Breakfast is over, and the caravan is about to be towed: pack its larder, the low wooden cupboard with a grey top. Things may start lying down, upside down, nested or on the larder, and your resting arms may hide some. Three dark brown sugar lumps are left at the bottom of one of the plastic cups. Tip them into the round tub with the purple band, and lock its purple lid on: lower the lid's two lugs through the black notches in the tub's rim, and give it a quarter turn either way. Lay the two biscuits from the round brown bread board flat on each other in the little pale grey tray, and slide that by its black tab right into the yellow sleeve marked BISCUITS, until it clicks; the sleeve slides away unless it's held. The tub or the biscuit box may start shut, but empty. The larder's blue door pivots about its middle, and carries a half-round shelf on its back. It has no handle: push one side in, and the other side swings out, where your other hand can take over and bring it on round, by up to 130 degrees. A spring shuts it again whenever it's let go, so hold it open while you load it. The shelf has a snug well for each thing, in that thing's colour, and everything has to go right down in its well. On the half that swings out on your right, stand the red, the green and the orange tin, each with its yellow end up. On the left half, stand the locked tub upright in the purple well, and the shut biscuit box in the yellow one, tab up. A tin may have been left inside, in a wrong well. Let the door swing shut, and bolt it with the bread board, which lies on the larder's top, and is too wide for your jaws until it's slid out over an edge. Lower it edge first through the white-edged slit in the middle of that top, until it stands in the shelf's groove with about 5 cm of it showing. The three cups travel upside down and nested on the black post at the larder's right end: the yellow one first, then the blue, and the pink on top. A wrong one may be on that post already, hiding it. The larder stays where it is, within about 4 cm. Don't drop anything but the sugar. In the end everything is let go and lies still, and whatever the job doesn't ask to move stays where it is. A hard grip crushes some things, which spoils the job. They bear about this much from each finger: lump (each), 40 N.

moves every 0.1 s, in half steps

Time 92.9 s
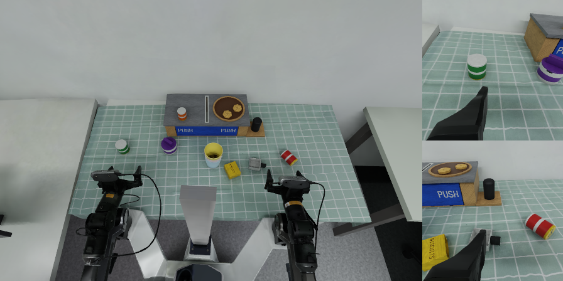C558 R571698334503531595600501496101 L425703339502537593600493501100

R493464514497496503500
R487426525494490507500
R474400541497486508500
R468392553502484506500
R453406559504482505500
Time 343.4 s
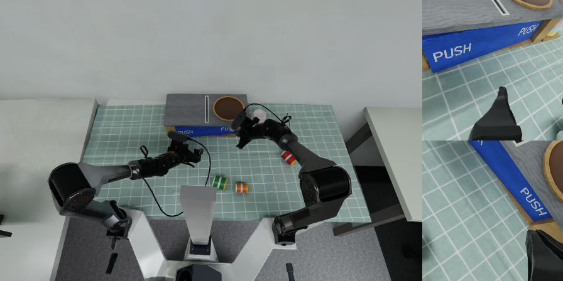C558 R531702377459581542552482584000 L490707362547559566588476459058

R482528508469460509500 L497530503525462502460
R476524506472460512500 L497534499525464509473
R474520505478462516500 L490530498524470511469
R474516500481464517500 L486522497523474512481
R476512495485470515500 L484514498518480512494
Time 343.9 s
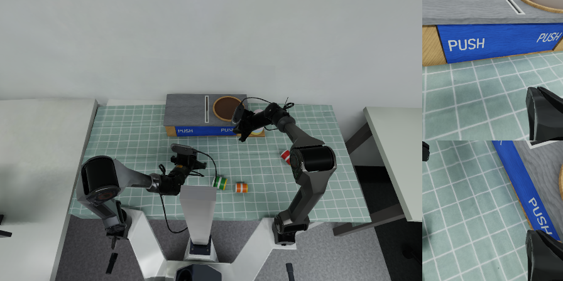C558 R529706384446581522533496594000 L490714361528549583596488474002

R481506486489478511500 L482510499515484509496
R486502482492486508500 L480508500513486510500
R489500479493492505500 L480506500511486511500
R490500481493494503500 L478508501511486511500
R491500480493494503500 L478508501511486511500
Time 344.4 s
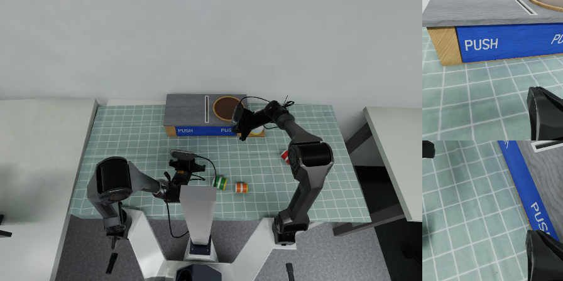C558 R528707384443580518528498596000 L486716361517543589598497483000

R491500480493494503500 L483504501509490507500
R492500482494494502500 L490502502506494504500
R494500487 L494500502
R497500493 L496500502
R498500496
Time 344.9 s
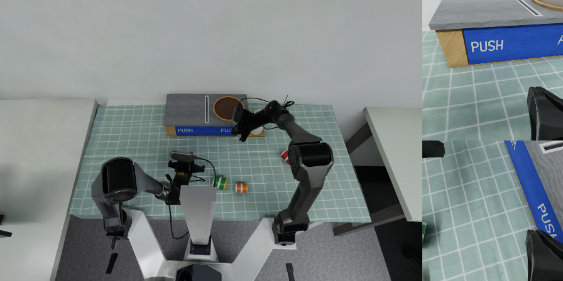C558 R527707382442580515526501597000 L485716361514541590599500485000

hold
hold
hold
hold
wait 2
L505512526
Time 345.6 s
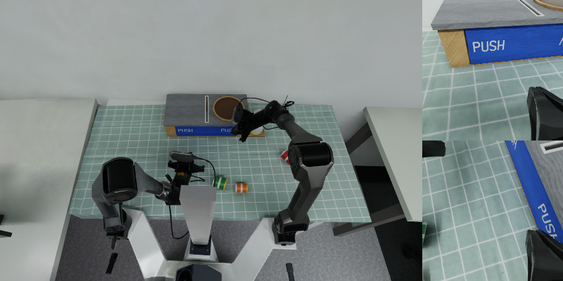C558 R527707382442580514525501597000 L484716362513540591599501486000

L508524555
L513526566
L517530571
L520534572
L518532566
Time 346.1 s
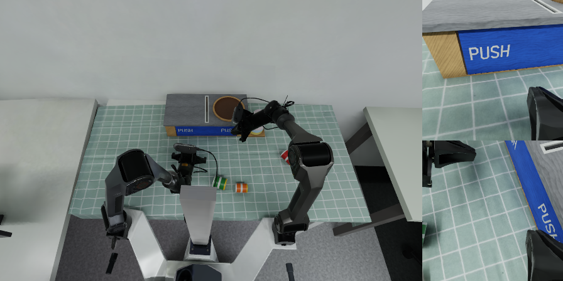C558 R527707382442580514525501597000 L486722375512539591599501487000

L516532569
L519532575
L515526561
L511522561
L509518566
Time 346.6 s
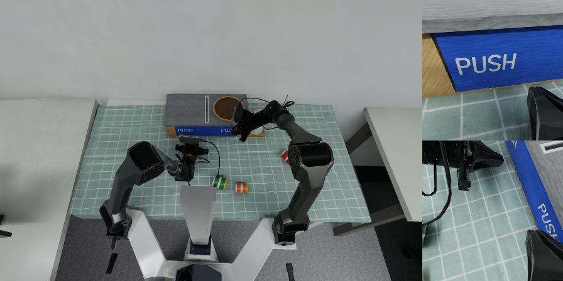C558 R527707382442580514525501597000 L488728389512540591599501486000

L507512567
L504506559
L504502550
L503500547500502500500
L503500547
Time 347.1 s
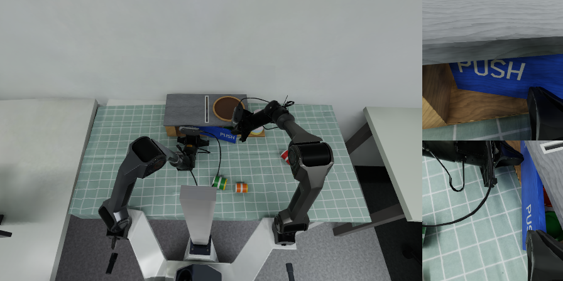C558 R527707382442580514525501597000 L489729399513540591599499486000

L501500548
L498500536
L497498523
L498496512
L501496508
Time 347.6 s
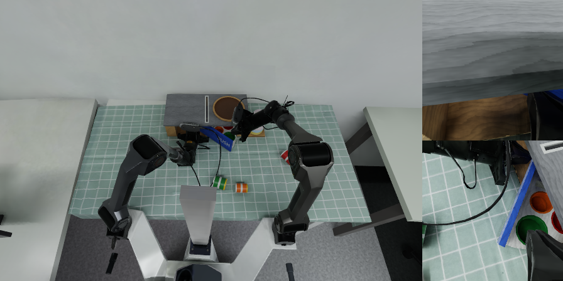C558 R527707382442580514525501597000 L489730404512540591599500487000

R497524497 L501496506
R496548495 L502496504
R489550496500502500500 L501496502
R483544496502506499500 L501496502
R478526494502508499500 L498484475
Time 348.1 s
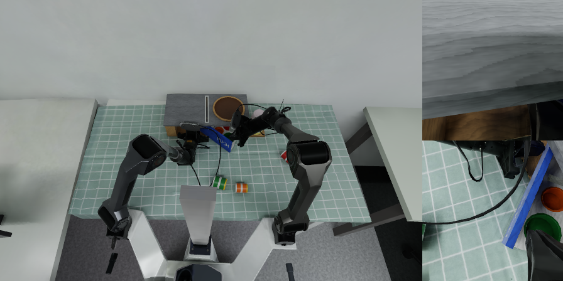C558 R525714379441580513526503597000 L488729404513541590599500486000

R475512493502508499500 L497470447500502500500
R478502494503508501500 L494466435
R476498489503508501500 L492464425498508501514
R471496484503510501500 L487462423497510499506
R475496487503508501500 L486468436499510498500
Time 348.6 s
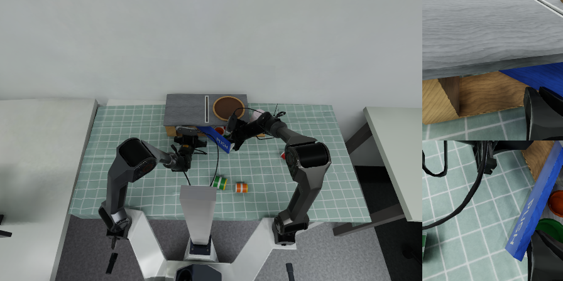C558 R521715377443580517530502595000 L487722392517541589598500481005

R470496487500510500500 L487470434497518499508
R466494486500510500500 L486470426494524501513
R472494490501508502500 L490478441494520501506
R466494491501510502500 L488486436492524501513
R459494491503514501500 L482490427490530502513
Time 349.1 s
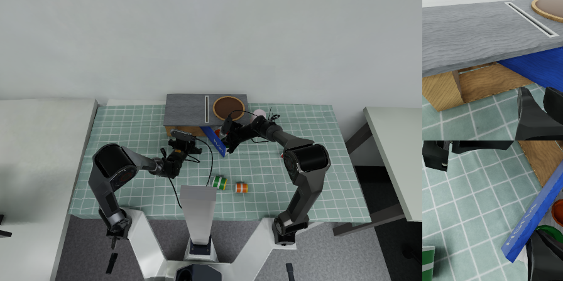C558 R516716374444580519535502594000 L485715380531543585594499466024

R460494493503514501500 L482494432490528502506
R456494495501516502500 L476502428489526505513
R454494498501516502500 L471506421489526509513
R452492501503518501500 L466510416489526509506
R442492507503522501500 L477512442490518507500
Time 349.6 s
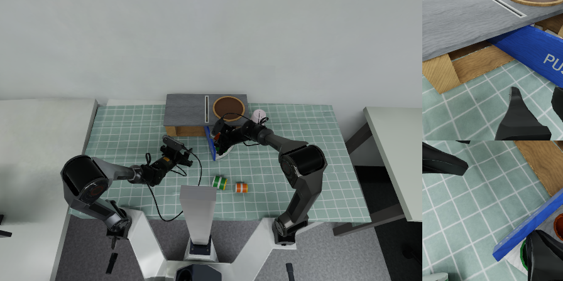C558 R507716372446581524544503590000 L480713366545549575586501448040

R438492513504524500500 L487512469493508503500
R449490518504520500500 L494508485
R453490527505518502500 L493508490
R460490533507518501500 L493508490
R462488534507518501500 L493508490
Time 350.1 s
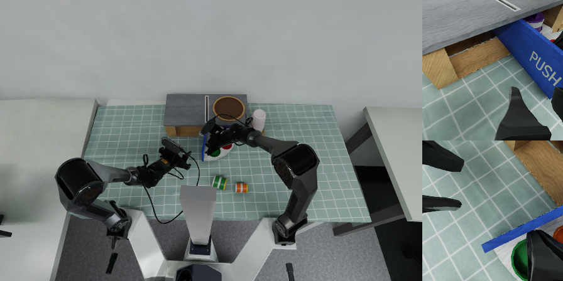C558 R499716372450582528554504584000 L480714363546551573584501446040

R468488531508514503500 L495506493
R472486531510512502500 L497504497
R473486533511510504500
R474484535511512504500
R474484535511512504500
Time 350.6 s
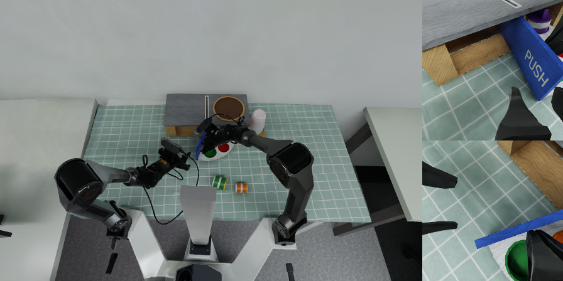C558 R495717374453583530560505580000 L479714363546551573584501446040

R473482538512512503500
R476482534512510503500
R481482532513508505500
R484480529513504505500
R486480528513504505500
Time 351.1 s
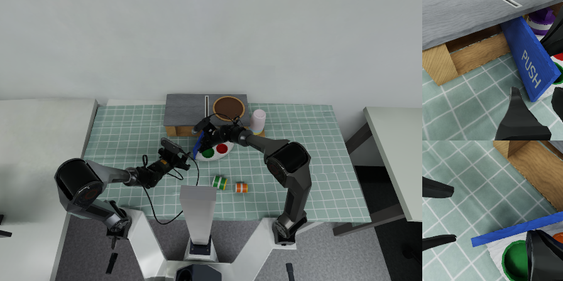C558 R494717375455583532563505578000 L479714363546551573585500447040

R486480528513504505500
R486480528513502505500
R487482525511502506500
R492482521509502505500
R495486513506502504500
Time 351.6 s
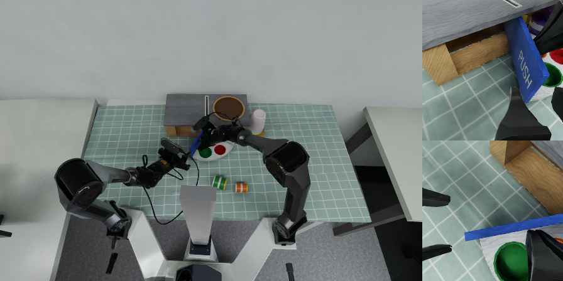C558 R493717377454582535563502577000 L479714363546551573585500447040

R495488509
R497490508
R498492505
R498492505
R499494503
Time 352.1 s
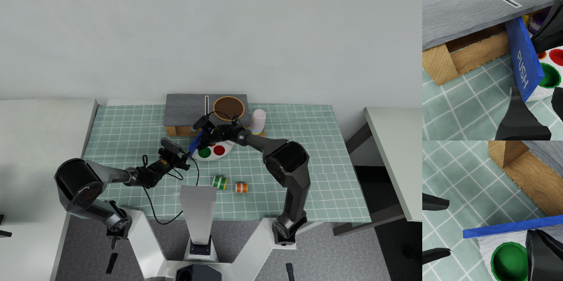C558 R492716378454581536563502577000 L479714363546551573585500447040

R499496503
hold
hold
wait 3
L512508508500498500500
L520514516500494500500
